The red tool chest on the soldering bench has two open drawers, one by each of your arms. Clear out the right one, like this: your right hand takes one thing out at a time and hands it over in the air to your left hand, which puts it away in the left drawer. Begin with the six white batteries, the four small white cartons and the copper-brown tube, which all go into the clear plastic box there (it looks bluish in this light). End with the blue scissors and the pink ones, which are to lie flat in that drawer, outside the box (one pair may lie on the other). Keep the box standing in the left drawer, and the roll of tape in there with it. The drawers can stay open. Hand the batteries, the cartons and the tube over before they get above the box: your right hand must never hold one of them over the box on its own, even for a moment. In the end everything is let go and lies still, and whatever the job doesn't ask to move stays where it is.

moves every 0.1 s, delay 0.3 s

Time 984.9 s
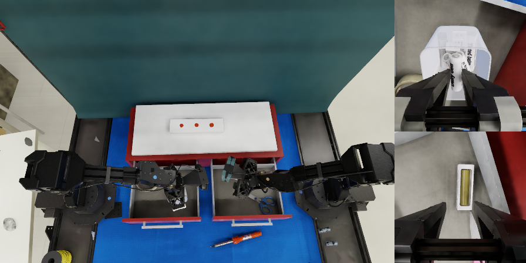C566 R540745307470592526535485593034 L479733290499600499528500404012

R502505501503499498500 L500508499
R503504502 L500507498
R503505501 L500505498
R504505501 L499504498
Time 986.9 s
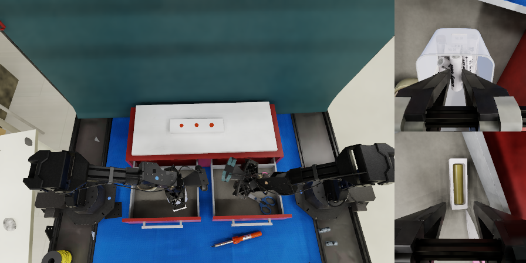C566 R542749308474591533539479590034 L479737290499600499528500404012

R498499500
hold
hold
hold
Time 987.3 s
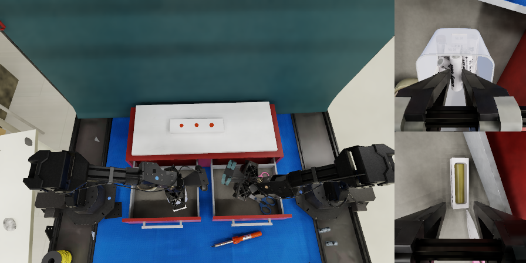C566 R542748308474590536538475589034 L479737290499600499528500404012

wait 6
R500500500500500500474 L500500500500500499507
R499501500500500500474 L500499500500500499507
R499502500500500500485 L499500500500500499506
R499501501500500500494
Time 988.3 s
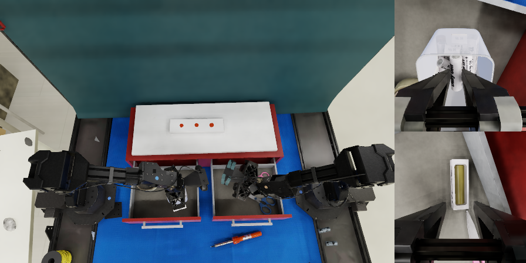C566 R542748308474590536538475589028 L479737290499600499528500404013

R499502501500500500494
R500502501500500500494 L498499500
R501500500496499500490 L498489500
R502499499493498501490 L499478500
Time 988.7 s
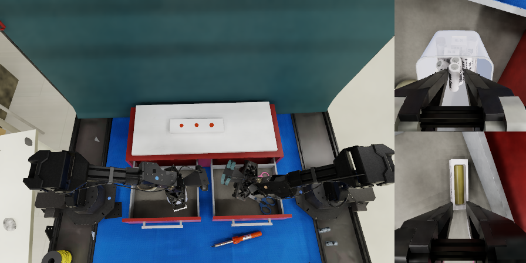C566 R541748308474590536538475589014 L480737290500600500528500404019

R502494499492498502490 L501466500500500498500
R502489498494498502490 L505458500500500495500
R503486500495499502490 L505459500500500494500
R502473501500501503490 L507462499500501488500
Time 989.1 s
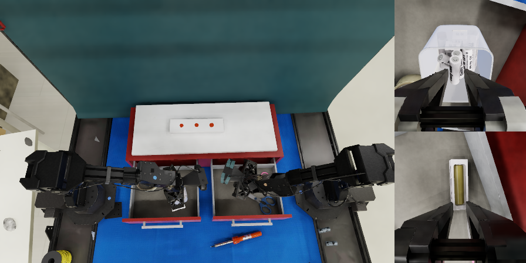C566 R541748308473591532536479591014 L478733290499600499528500404019

R501460501504503504490 L508464499500502482500
R496451497505500510490 L510467499501502477500
R492448492504496516490 L508472499501502477500
R492451491502494519490 L508475499501503478500
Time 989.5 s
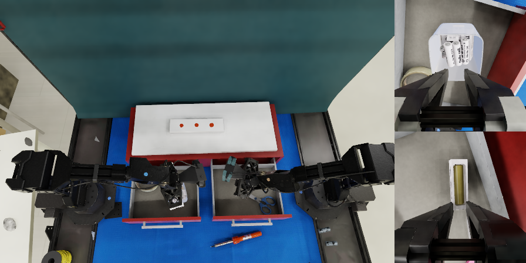C566 R542743308472592528535482592014 L480720290509600500527497404019

R494455491500493518490 L509475498501503478500
R493460490499492517490 L512476498502503478500
R490462489499491517490 L515477498502504478500
R487465487499490516490 L519477497503505478500
